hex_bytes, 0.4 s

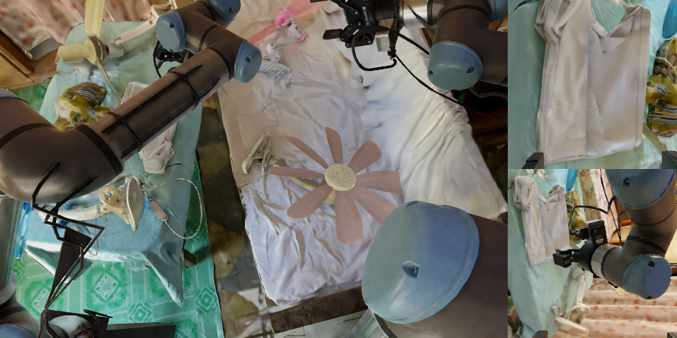R 96 570 572, -85 40 33, -36 -91 18, 88. L -278 817 641, -59 81 4, -80 -59 7, 88. Camera 1030, -6 92 38, 100 6 0

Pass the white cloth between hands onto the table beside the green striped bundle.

8008008008008008000127FE7FB804800800800000
